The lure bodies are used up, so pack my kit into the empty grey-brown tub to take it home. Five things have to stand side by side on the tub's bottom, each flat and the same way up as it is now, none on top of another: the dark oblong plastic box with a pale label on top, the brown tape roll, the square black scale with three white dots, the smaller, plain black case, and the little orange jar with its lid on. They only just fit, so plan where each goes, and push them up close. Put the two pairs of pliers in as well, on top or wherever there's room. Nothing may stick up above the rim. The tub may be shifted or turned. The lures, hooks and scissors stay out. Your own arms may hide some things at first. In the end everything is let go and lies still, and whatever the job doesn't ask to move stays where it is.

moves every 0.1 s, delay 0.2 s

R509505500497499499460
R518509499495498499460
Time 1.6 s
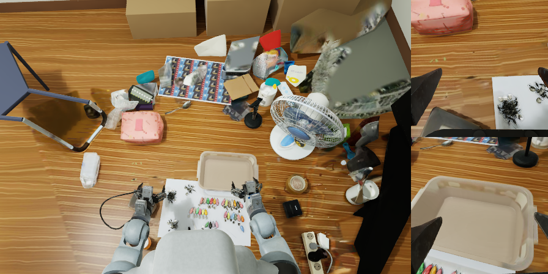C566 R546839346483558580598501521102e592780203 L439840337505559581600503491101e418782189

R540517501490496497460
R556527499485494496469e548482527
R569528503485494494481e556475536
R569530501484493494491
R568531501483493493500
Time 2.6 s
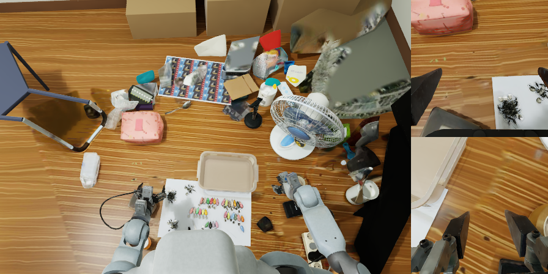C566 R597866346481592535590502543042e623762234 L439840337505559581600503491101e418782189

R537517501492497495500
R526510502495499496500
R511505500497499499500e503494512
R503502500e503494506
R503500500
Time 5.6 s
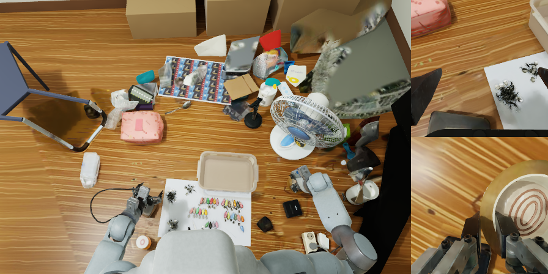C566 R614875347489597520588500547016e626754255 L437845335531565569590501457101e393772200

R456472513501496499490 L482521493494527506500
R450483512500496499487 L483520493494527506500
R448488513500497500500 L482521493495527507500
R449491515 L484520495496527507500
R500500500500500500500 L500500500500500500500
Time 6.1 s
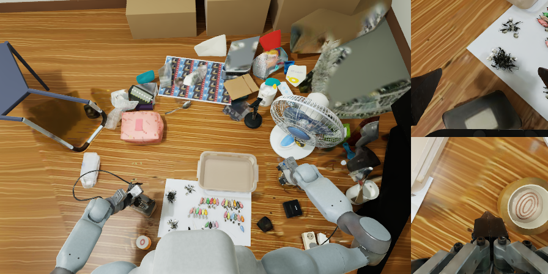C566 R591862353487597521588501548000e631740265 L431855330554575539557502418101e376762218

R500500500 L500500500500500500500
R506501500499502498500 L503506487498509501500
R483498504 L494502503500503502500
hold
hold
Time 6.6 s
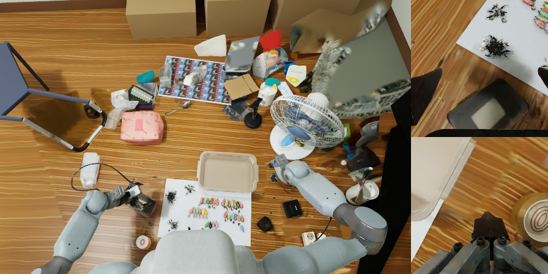C566 R585862354486597521587502549000e629737271 L430857329555577532547502412101e374761225

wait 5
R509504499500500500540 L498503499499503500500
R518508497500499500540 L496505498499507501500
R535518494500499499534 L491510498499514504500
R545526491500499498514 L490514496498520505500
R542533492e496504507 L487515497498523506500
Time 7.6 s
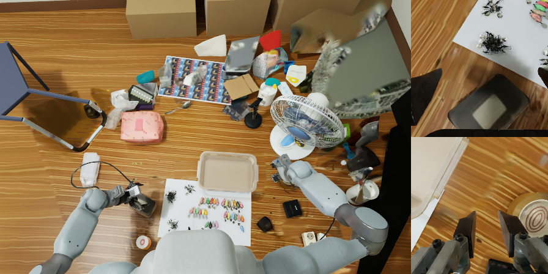C566 R592864355485596522586502550037e629738271 L428859327557579523535502407101e375761230

R531537494e492510513 L486517498498524507500
R513536499499499500500 L486517498499524507500
R506533501 L487516497500524507500
R502528500 L486516496500524507500
R501523499 L488516497501524506500
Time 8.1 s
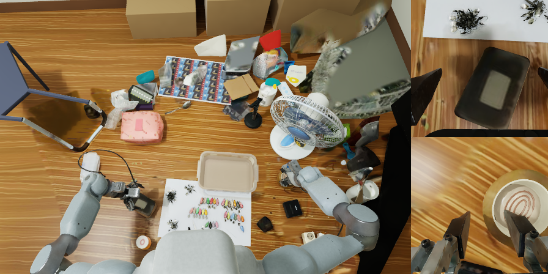C566 R604881355486596522586501551041e626742274 L422867324550586496490501401101e378764245

R501515499 L489515498501521505500
R500510498 L491513497501518504500e502495520
R500506498499500499460 L494508498501512503500e498491515
R499504497499500499460 L494505498501507503500
R499493498500500500471 L497503499500503501500
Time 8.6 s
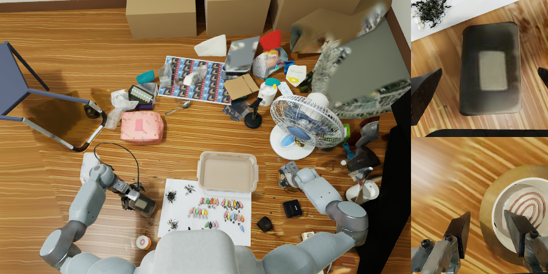C566 R604887355487597522586500551029e623746277 L418874323538591481456500410101e381765255

R500484499500500500484
R495463502500500500484
R486448505501499500484 Le496492504
R465448511 Le495491505
R448455513 L497500499
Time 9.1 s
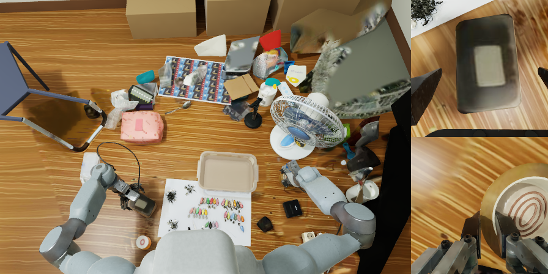C566 R604875354489597521586499550016e626741275 L418874322538591481454500411101e380764257

R433469514500498502490e496494513
R433480515e490500522
R431491514
R432497514
R434499513 Le496492505
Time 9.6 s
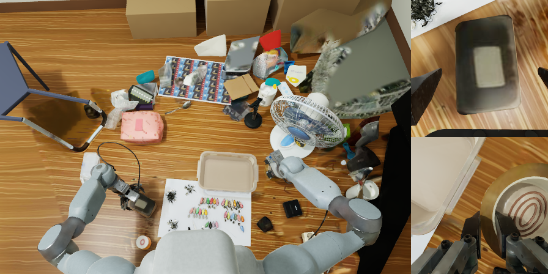C566 R575861360487597521587500550016e624737280 L417874322537591480453500412101e379762258

R435499513501498500490 Le496491505
R444500512
R452500509e475503529
R470500507e481496523
R482500506
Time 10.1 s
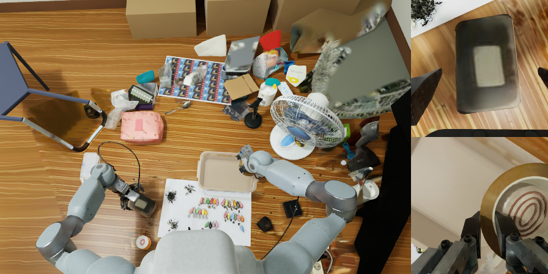C566 R544861365486597521586501551016e613740295 L417874322537591480453500412101e378760259

R495501503
R498500501
hold
hold
hold
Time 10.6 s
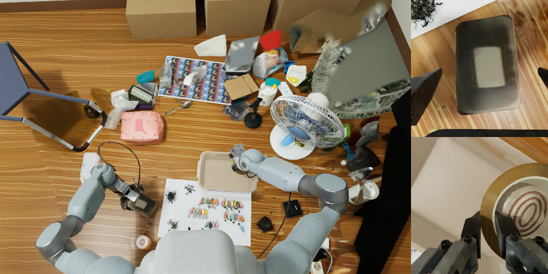C566 R540861367487597522586500552016e608740300 L417874322537591480453500412101e379760259

R499509502 L499504500
R499517503500499500490 L498508501500498500500
R500527501e486503512 L498514499
R502533500e482504514 L499519497500498500500
R503533500 L501519496
R504530500 L501516495
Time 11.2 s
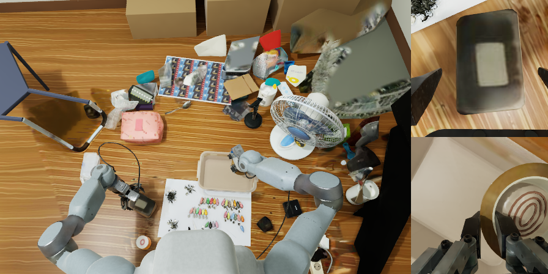C566 R538870368486597522585501552016e604742303 L417879323537591482456501410101e380761260

R503527498 L502513496
R502523498e486505508 L502512496
R501518499e487501509 L502510497
R502513500 L501508497
R502508501 L500506498
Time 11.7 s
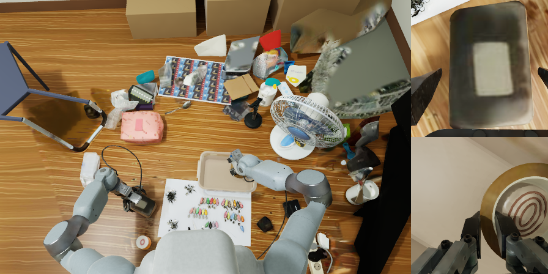C566 R539883367486597521585501552016e597746306 L418885322537591482456501410101e382764261

R500506499 L500504498
R499504499499499500514e494496506 L500503498500500500460
R499502499500499500514e494494507 L500502498500500500460
R501500501501500499512 L500502498499500500460
R501501499 L500502497499500500460
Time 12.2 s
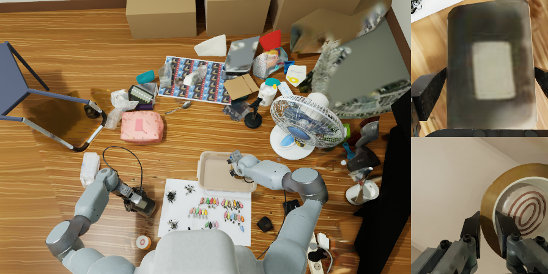C566 R539885368486597521585501553026e594746308 L418886322538591483456501410090e383765261

R499501498 L500501497499500500460e499497502
R499501498 L500501497500500500460e498497502
R500501498 L499501498
L499501499
L499501499
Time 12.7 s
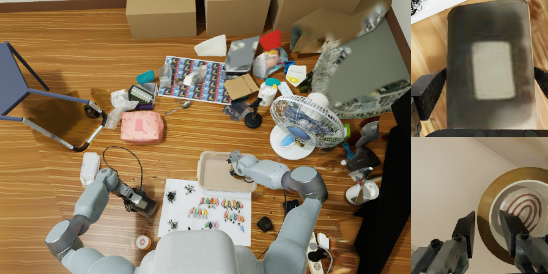C566 R539885368487597522585500552029e594745309 L418886322538591483456501410090e383764261

L499501499
L499501499
L499501499
R500491499 L499492499
R501481499 L499482499
R502463499 L508461505500498500490
R502449498 L518444510502496499490
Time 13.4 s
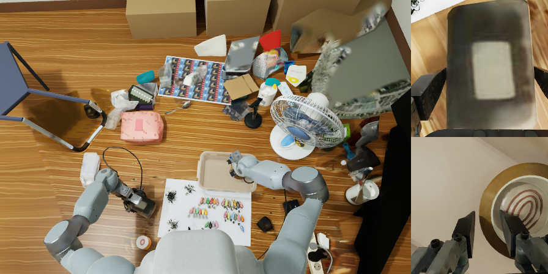C566 R540882367487597521585500552029e597742307 L417884320537591481456499410090e381762260

R518455487500502501540 L538445521504496498490
R534467476499503501540e536467480 L551454525503495498490
R550485465497505499540e535473474 L565467528503494497490
R553494464498506499540 L566477530503494498490
R555499462498506499531 L568486529503494498490
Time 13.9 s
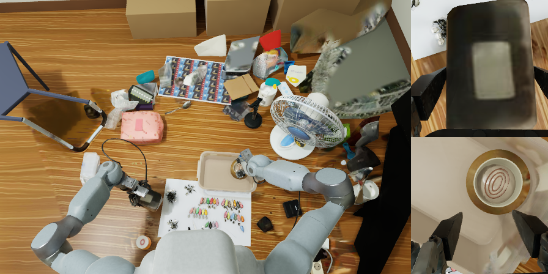C566 R554865358489597520588500548070e612729299 L434863329538591488467501406090e379759260

R556500462498506499517 L567491529503494498490
R555500464498506500506 L565495528503494498490
R556500463498506500500 L565497528502494498490
R557501464498507499500 L564498528502494499490
R556503464498507499500 L564498529502493499490
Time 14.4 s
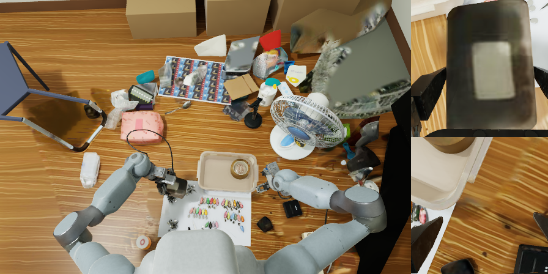C566 R584865340492598518593501538100e627722282 L467860343541591496478505402090e392767272

R553512466498506499500 L564497529502493499490
R553522466498506499500 L562498529502493499490
R545529471498505499500 L555498526502494499490
R539532476498504499500 L547499522501495500490
R524525486 L530499516501497500490
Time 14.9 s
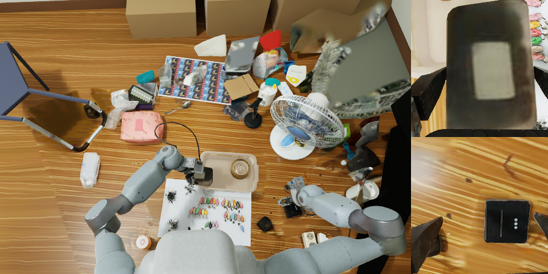C566 R611873323495599515596501527100e633720270 L499860357542591504490509401090e412774283

R517517491 L519498511501498500490
R507508497 L506499507
R503502499 L504497503
L501497503
L500497503
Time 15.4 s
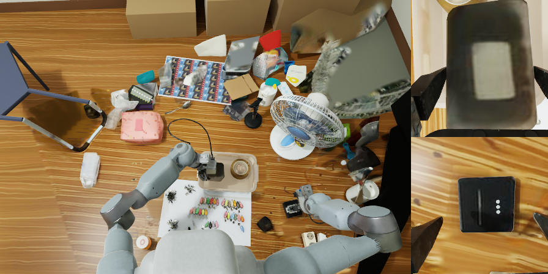C566 R618880319495599514597501526100e632723271 L508860361541591506494510401090e422775288

L500497503
L501497502
L501498501
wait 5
R500503500500501500500 L506500509501500499490
R500507500 L511501517503500499490
R499512498500501499500 L516504525505500500490
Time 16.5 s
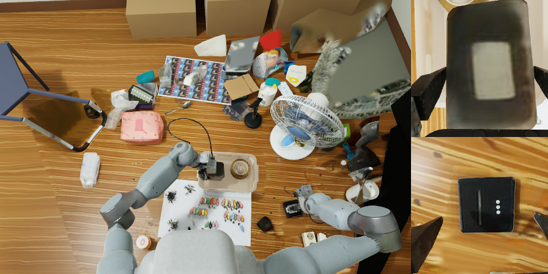C566 R618880320495599515597501525100e632724272 L509860363542591507494511401090e424775289

R500516498500502499500 L518507529506500500490
R500516498 L515519523504500500490
R501515499 L509530516502500500490
R501513499 L501536507
R500512499 L496536501e516498504
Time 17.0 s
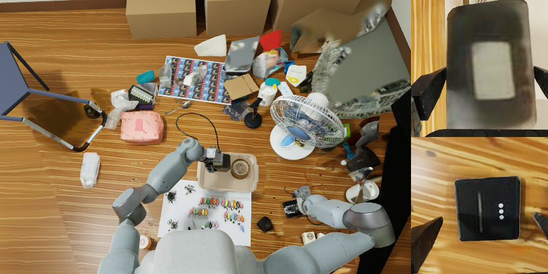C566 R617887320496599515597500523100e630728275 L518865375543589515493520402090e434774293

R501510499 L496532499e513498503
R500509500 L495529499
R500507500 L497522500
R500506499 L497518499
R500504499 L497512499
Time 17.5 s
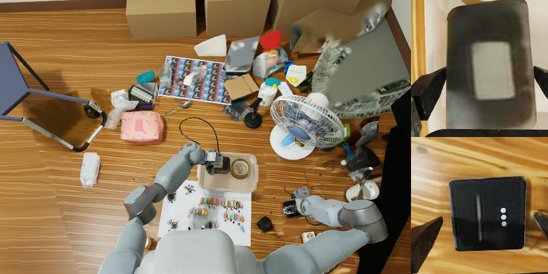C566 R617892320496599515597500523100e628732278 L518880376543589515493519402090e443773295

R499502499 L498507499
R499501500499500500460 L499504500500500500514
R499501499499500500460 L500503500500500500508
R499501500500500500460 L500501499500500500507
R499501500500500500460 Le498497503
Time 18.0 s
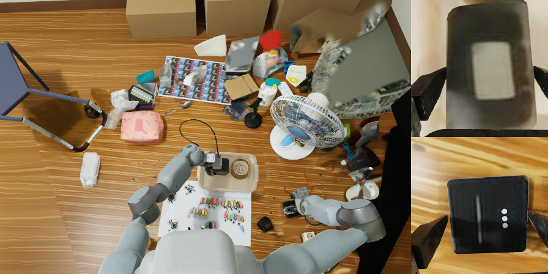C566 R617893320497599514597500523082e627733279 L517883376543589515494519402096e446773295

R500501500500500500460 L499502499e498497503
R500501500500500500460 L497503500
R500501500 L500501499
R500501500 L501500498
R499501500
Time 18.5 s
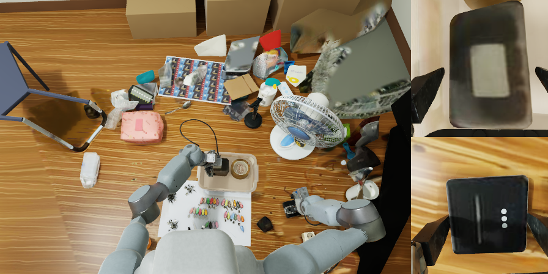C566 R617893320496599514597500523082e627733279 L517883376542589515493519402097e446773296

R500500499
R500500499
R499501500
hold
hold
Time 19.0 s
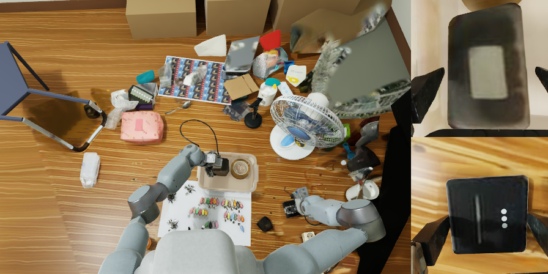C566 R617893320496599514597500523082e628732278 L517883375543589515494519402097e445773296

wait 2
R500496499 L501498501500500500486
R500491499 L501496502500500500486
R500478500500501500490 L501495505500500500490
R499469501 L500496507
R489461506500502501490 L499488502
R479458509500503501490 L497481496
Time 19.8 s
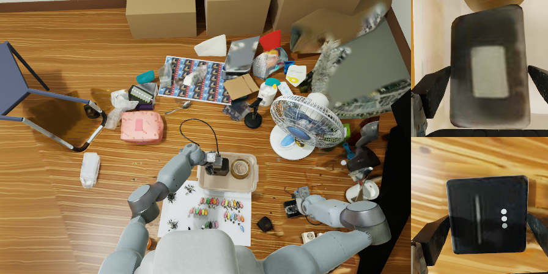C566 R618885319497599514597500522082e630728275 L517882377543589515494519402084e442772295

R467463515501503501490 L490467483
R460469518501503501490e504494490 L486458471500501500500
R454477519501503501490e500500500 L474467460499500500500e434500480
R453483519501503501490 L470478451499500499500e437499473
R451489517500502501490 L458493445498500501500
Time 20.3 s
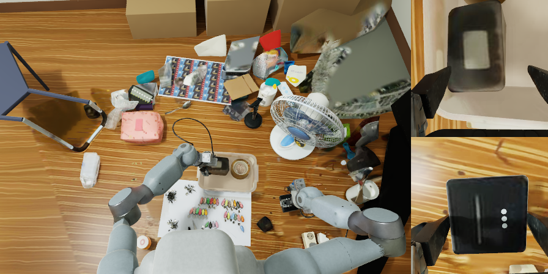C566 R604869325499599515599499515082e633721270 L507868368541590515496518402084e422772289

R452492520501503501490 L459497444497499501500
R452495520501503501490 L459497445497499500500
R453498518500503501490 L457497447497499500500
R454499518500502501490 L456497448498498501500
R454499518500502500490 L457497448498498501500
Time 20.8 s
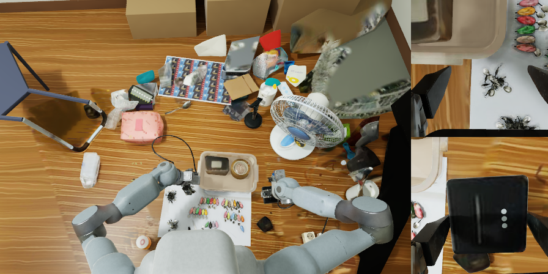C566 R580866334498599515600500509082e627725281 L483867340538592511499512401084e394769271

R455500519500503500490 L456498447497498501500
R454500519500503500490 L455498448497498501500
R456500519500504500490e478521522 L455498448497499500500e468474456
R455500519501503500490e477522519 L455498448497499500500e471470457
R455501519501504500490 L454499449497498501500
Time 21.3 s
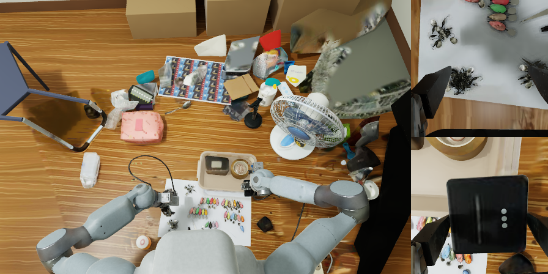C566 R556865342499599514600500503082e616732295 L459866313535593508503508400084e375757250

R455501519500504501490 L454499448497498502500
R459500519 L454499448497498501500
R464500518500503500490 L454499448497498501500
R470500514500503499490e478516511 L458500454497498502500
R476500512e482514507 L464500458497498501500
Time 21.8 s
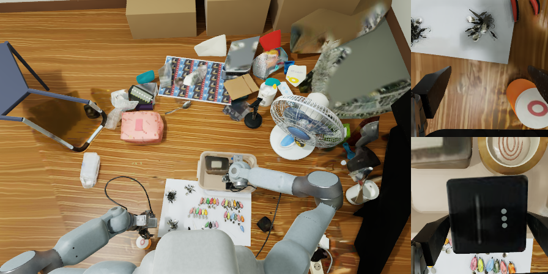C566 R534866350500599514600501496082e603741304 L434866287533594506507504400084e363738234

R484501507500501500490 L477500470
R491500505 L484501480498500501500
R497500503 L495500491
L499500497
L501500499
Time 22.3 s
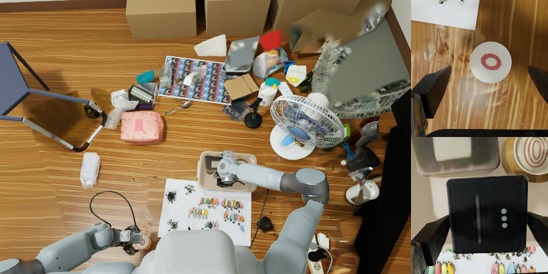C566 R526866353500599515600500495082e596745307 L423866274531595503509501400084e360725230

hold
R499509500 L500505499
R498518500500501500490 L499511498
R499529499 L498518498
R501535499 L498523498
R503535499 L499522499
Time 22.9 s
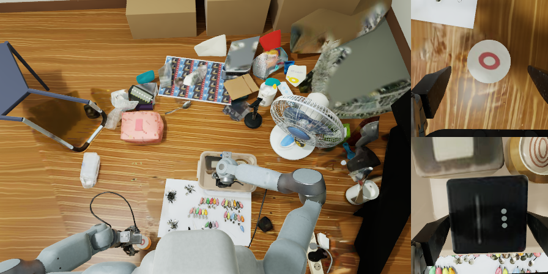C566 R525872354500599515600501494082e593748307 L423869274531595503509501400084e361728230

R503532499e490520494 L500520499
R503527500e491519493 L501517500
R501524499 L502515499
R501518500 L501512500
R501514500 L501509499
